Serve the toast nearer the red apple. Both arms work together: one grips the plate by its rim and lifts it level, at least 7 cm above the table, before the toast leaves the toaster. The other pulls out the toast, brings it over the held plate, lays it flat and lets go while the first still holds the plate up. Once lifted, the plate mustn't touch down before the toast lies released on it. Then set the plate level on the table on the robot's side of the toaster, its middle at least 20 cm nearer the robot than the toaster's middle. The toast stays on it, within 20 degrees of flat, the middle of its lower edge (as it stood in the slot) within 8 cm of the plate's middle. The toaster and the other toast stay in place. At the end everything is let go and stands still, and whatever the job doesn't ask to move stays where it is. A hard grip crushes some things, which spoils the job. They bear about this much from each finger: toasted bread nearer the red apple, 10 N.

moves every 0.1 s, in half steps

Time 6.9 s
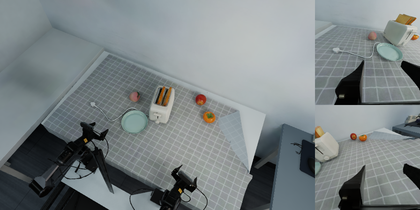C558 R546817339551540576577517439100 L412815408550540577586488450100

R498472511499496501486 L500498500492498503483
R495444520499492504486 L500498500486498506483
R496440521500492503492 L500496500486498506492
R495432531500492503484 L503496500482498505483
R498432537497490503485 L506496500478498506483
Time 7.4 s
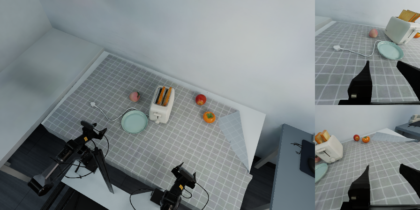C558 R546808342547543577579519442076 L412815409547548574587488452071

R499422545496488502492 L507494501473496508491
R496420554499488501485 L509494503472496507483
R496424560499488501485 L510496504472496507483
R496428562499488504491 L510496504473498508491
R495432569499488504484 L511498505475498506483
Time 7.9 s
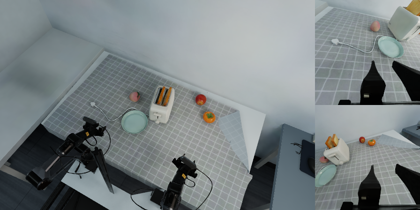C558 R545795351540546579583519447058 L413814409543561566589485456050

R494436574499488501485 L514498508473498505484
R493440575499488501492 L516500509473498505492
R491446580499490501485 L517500511472498504483
R491450582499490501486 L519500512472500504483
R490456584499490501492 L519500512472500504491
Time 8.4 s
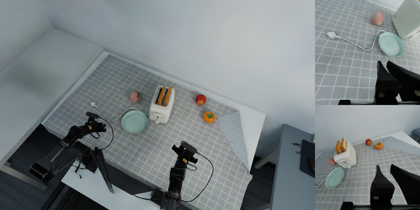C558 R543783368531549581586522454031 L416813412539575554590480462018

R487462584497490500500 L520502513472500504500
R482466587497490500500 L522504515473500502500
R482468587499490499500 L523506516472500501500
R480474588499490499500 L523508519472500501500
R477480588497490500500 L525508520472500501500
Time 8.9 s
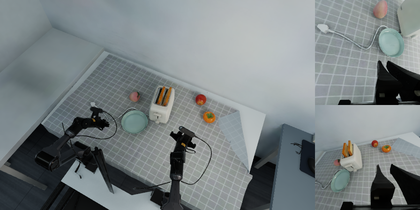C558 R539778386525552582588522459030 L420814415537584540591475467018

R475482589497490500500 L525508520473500499500
R469488589497490500500 L526510522472498498500
R466490586499490499500 L525514523472498498500
R466496586499490499500 L526516525470498497500
R465502585499490499500 L528518526472500495500
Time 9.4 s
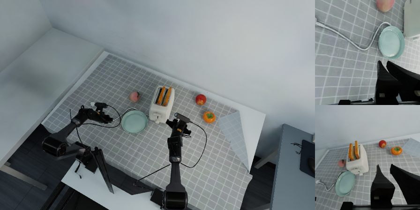C558 R533778403519555582590523464030 L424817421537590524592469475018

R460504583499490499500 L526518527472500495500
R457504583500490500500 L526520527473500494500
R456506582500490500500 L526522527473500494500
R453510579500490500500 L526524527471500492500
R454512572500490500500 L525524526474498492500
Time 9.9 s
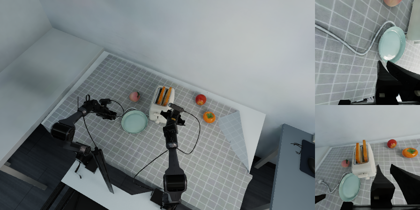C558 R524781419513557581592523469030 L429822428540591509591462483018

R466506553501492499500 L519518518481500494500
R472506545501494499500 L516516515484500493500
R474504539503494497500 L515514514484500493500
R474502536503494497500 L515514514486500495500
R477502530 L513512509487500493500
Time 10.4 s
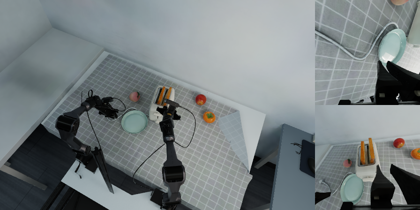C558 R519784427510559580593523471030 L431825431542591501590458488018

R480500528 L510510507489500495500
R484498523 L509508505490502496500
R485496522503496497500 L510508504490502496500
R487496520 L510508504493502496500
R487496520 L510506504493502496500
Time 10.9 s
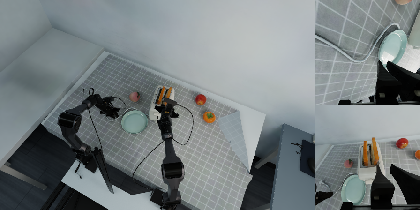C558 R516786431509558581593523472030 L432827433544590497589456490018

R486498517501496499500 L509506505493500496500
R491498513 L507504504494500497500
R495496509 L506502500494502497500
R495494506 L506500497
R495494506 L506500497
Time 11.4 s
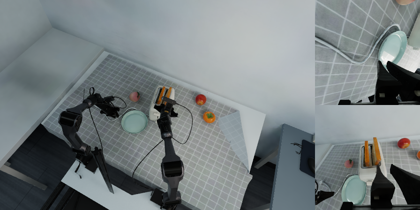C558 R515786432509559581593523473030 L432827434544590496589456491018

R496494504 L506500497
R496496504 L506500497
R496496504 L503500497
R497498503
hold
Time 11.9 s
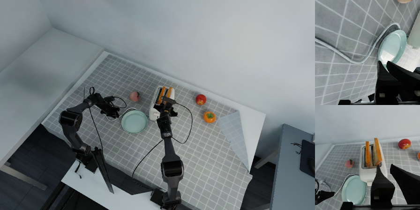C558 R515786433508558581594523474030 L433827433545589494589455491018

hold
hold
R501506517 L510516498
R501512531 L520532497
R503522547 L528550496
R505530556 L532562495
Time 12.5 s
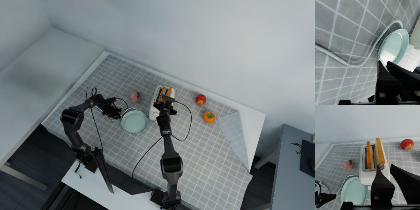C558 R514788436508559581594522474030 L435831433546589492588454492018

R506532558 L530562495
R510532556 L525558496
R512526549 L517540497
R510524545 L508526497
R509512528 L503514497503498503481
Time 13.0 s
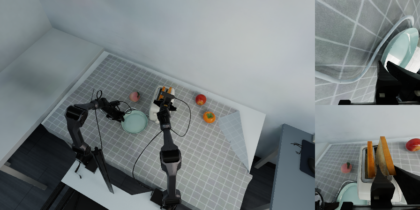C558 R514797448508559580594522475030 L440840433546589493588454492012

R508502515 L500510497501498501481
R507494507 L498508496501500501494
R507492504 L496508496
R507494501 L496508496
R507496501 L496508496
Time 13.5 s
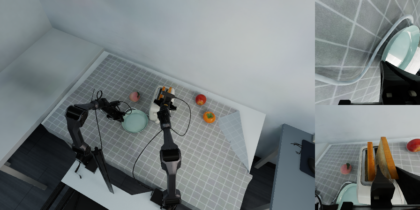C558 R515797449508559581594522475030 L441840433546588493588453491003

R506496503 L495484487
R503498500 L494460480
L500438465500502503497
L508424453500506500497
L512426446499508501497
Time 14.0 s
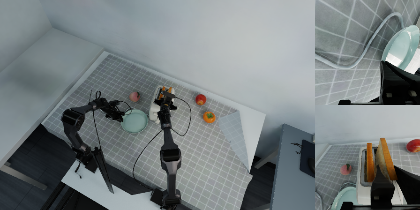C558 R515797449508558581594523475030 L441832428545589494588454490003

L514432444499508501497
L514438447499508501497
L513444454500506500497
L512450464501506499497
L509460476
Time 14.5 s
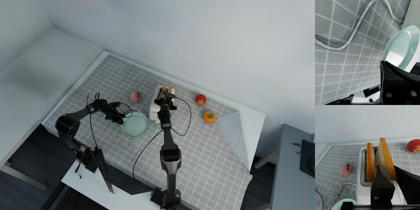C558 R515796449508558581594523475030 L444823419544589491588455487003

L508464483
L507466484
L508468486503504500497
L507470487
L505472489
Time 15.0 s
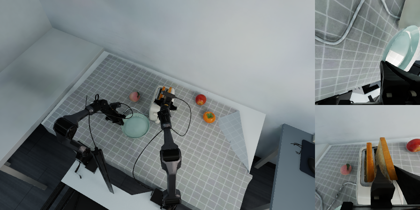C558 R515797449508558581594523474030 L445819415544589490588455485003

L505472489
L505470489
L504474493
R500498500500502500480 L503478497
R500498500500502500480 L503482500
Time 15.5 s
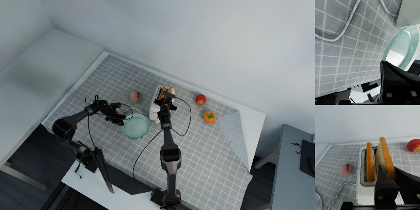C558 R515797449508558581594523474017 L445817413544589490588455485003

R500498500500500500489 L501484501
L501484501
L501484501
L501488501
L501494501
